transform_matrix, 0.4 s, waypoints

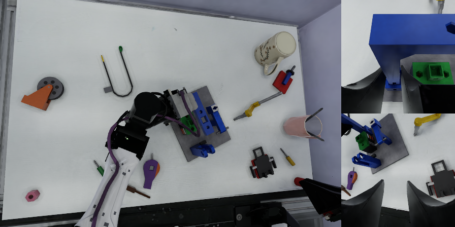R 165 -287 247, 82 30 -48, 4 -87 -48, 32. L 401 17 123, 39 -89 -24, -92 -40 0, 20. Camera 297 199 700, 12 -23 -97, -2 -97 23
right matrix: 0.564 0.042 0.825 0.165 -0.380 -0.874 0.304 -0.287 0.733 -0.484 -0.477 0.247; gripper: 0.032
left matrix: 0.093 -0.915 0.393 0.401 -0.216 -0.403 -0.889 0.017 0.972 -0.002 -0.236 0.123; gripper: 0.020

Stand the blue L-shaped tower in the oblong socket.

right gripper: 0.033
left matrix: 0.093 -0.915 0.392 0.401 -0.219 -0.403 -0.889 0.016 0.971 -0.003 -0.238 0.105; gripper: 0.000
